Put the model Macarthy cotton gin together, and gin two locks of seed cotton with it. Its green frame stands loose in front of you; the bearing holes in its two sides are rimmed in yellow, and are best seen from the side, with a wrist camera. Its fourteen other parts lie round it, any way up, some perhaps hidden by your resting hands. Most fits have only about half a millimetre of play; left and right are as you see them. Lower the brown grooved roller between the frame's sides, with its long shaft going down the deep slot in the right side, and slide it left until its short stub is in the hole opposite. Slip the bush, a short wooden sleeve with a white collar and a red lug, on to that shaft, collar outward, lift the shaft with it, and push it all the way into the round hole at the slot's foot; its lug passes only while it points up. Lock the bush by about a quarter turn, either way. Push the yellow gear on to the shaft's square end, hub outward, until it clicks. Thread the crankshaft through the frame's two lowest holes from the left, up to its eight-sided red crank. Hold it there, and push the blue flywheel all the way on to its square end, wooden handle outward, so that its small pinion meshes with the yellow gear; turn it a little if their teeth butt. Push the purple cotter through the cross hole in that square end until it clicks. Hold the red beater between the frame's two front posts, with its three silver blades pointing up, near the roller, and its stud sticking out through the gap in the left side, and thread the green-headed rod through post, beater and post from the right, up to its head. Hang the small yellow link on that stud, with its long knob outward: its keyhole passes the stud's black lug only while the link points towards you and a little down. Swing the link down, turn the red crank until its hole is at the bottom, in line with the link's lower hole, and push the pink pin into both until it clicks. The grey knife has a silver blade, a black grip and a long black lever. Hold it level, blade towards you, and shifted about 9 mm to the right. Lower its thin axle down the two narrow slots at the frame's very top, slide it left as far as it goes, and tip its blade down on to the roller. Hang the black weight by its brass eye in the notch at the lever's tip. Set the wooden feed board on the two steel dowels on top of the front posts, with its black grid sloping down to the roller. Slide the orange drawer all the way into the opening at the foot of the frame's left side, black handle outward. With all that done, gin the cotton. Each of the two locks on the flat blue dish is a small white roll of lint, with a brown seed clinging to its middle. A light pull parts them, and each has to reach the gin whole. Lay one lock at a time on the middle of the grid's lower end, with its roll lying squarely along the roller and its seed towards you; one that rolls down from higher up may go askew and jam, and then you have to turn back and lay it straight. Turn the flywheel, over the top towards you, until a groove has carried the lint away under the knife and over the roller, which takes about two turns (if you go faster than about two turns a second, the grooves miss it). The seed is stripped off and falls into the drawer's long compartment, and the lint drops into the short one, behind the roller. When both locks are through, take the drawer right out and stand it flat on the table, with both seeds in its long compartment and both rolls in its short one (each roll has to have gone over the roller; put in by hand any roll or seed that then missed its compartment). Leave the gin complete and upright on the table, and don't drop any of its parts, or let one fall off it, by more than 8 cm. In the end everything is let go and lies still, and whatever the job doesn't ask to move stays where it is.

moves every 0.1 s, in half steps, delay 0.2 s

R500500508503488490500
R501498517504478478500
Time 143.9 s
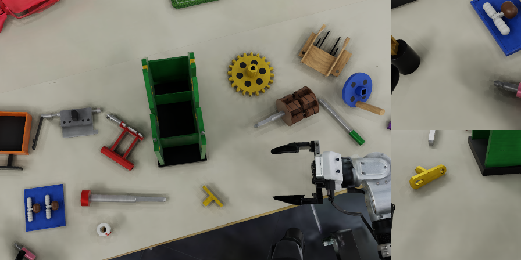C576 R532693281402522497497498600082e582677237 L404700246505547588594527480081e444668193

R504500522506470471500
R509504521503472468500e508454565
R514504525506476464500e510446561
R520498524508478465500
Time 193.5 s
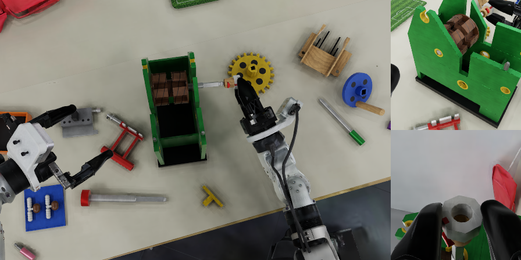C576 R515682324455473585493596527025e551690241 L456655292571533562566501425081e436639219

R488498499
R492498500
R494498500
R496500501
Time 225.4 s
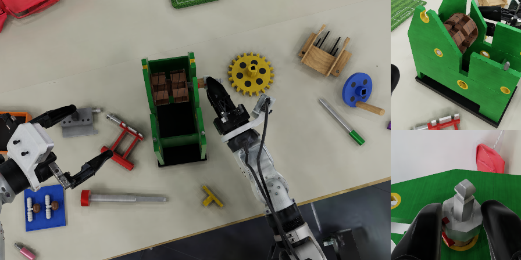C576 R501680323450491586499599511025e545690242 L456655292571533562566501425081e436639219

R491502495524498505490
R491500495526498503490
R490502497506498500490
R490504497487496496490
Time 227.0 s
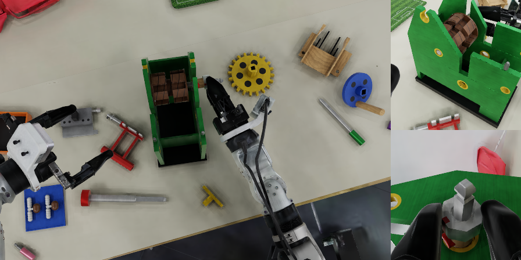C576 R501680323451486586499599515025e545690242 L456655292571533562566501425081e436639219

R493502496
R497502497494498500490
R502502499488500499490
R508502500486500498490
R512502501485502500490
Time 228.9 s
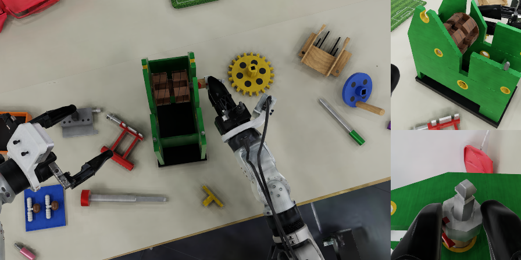C576 R502681323452500588501600501025e544690242 L456655292571533562566501425081e436639219

R496496501482500497490
R494496500492500500490
R494496498e496500501 Le501500498
R492496500
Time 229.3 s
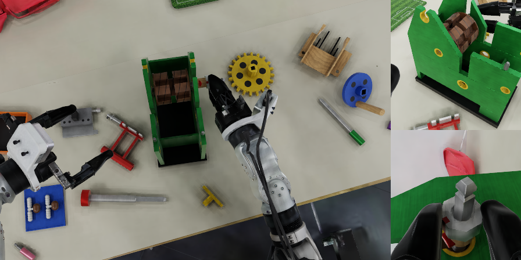C576 R502681324453511587502599489025e543690243 L456655292571533562566501425081e436639219

R490496499
R488496499
R488496499e497498503 Le501500498
R487494496
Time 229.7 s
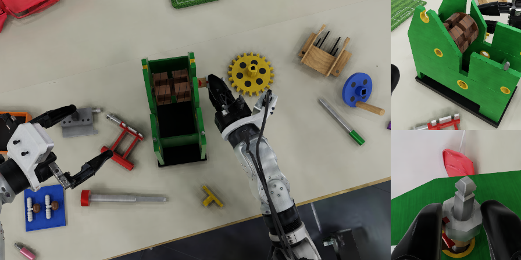C576 R502681324453511588501599488025e543690243 L456655292571533562566501425081e436639219

R487494496
R487494496
R487494496
R487494496
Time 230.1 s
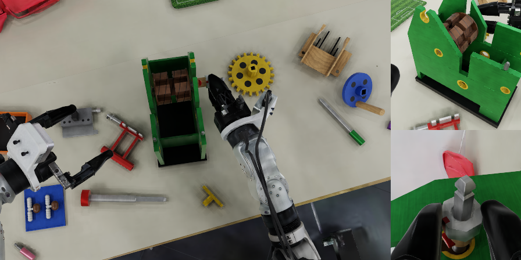C576 R502681324454511588501599488025e542689243 L456655292571533562566501424081e436639219

R487494496
R487496496
R488496497
R488494497
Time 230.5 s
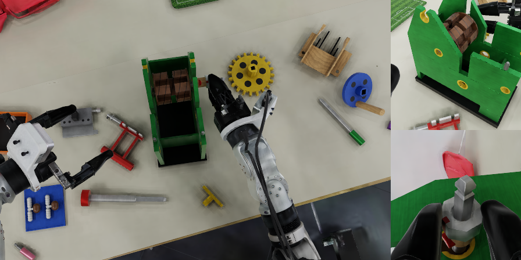C576 R502681324455511588501599488025e543690243 L456655292571533562566501424081e436639219

R487496496
R487496496
R488496497
R488496497
R488496497
R488496497
R495496496512498501490
R501494496522498504490
R501494496520498504490
R505496497520500504490
R511498497524502503490
R513500499518502501490
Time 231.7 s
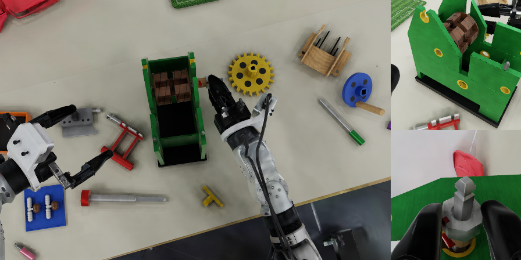C576 R502681323454501589499600498025e543690242 L456655292571533562566501424081e436639219

R514502502510504501490
R512502503
R512502503
R512502503
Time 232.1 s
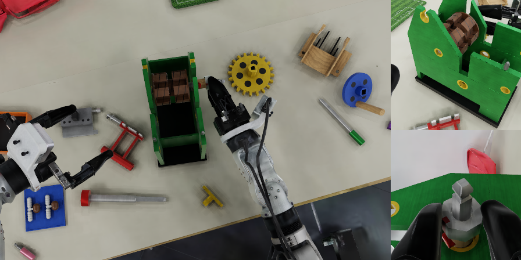C576 R502680323453493588498600506025e544690241 L456655292571533562566501424081e436639219

R512502503
R512502503
R510502503
R506500502
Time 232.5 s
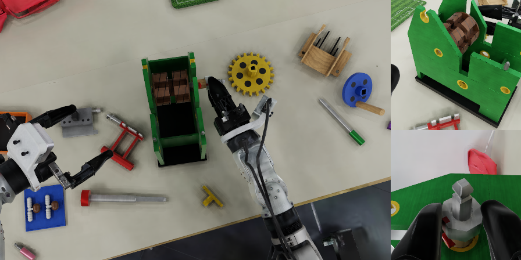C576 R502681323453493588498600507025e544690241 L456655292571533562566501424081e436639219

R504500501
hold
hold
hold
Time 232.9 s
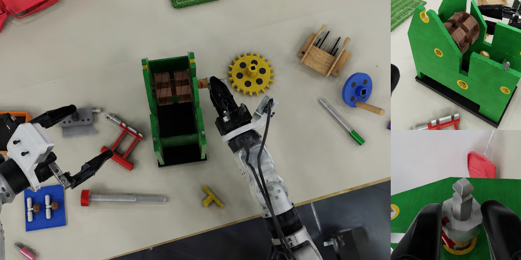C576 R503681323454493589498600507025e544690241 L456655292571533562566501424081e436639219

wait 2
R501500498510500501490
R499498498520500504490
R499500498526500503490
R497500497528500504490
R494500498518500503490
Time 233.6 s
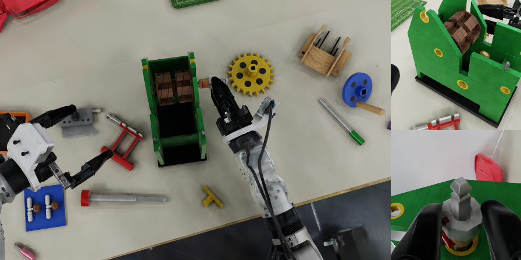C576 R504680323455486588497599514025e545690241 L456655292571533562566501424081e436639219

R492502500508500500490
R488500499
R486500498
R486500498
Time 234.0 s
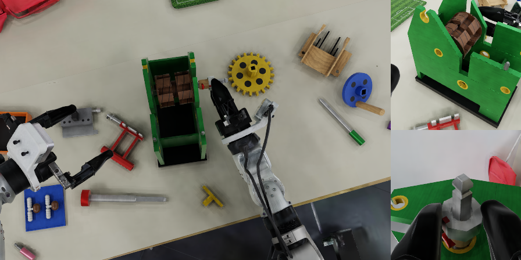C576 R503681323455477586496597524025e544690241 L456655292571533562566501424081e436639219

R484498498
R486498498
R484498498
R484498498
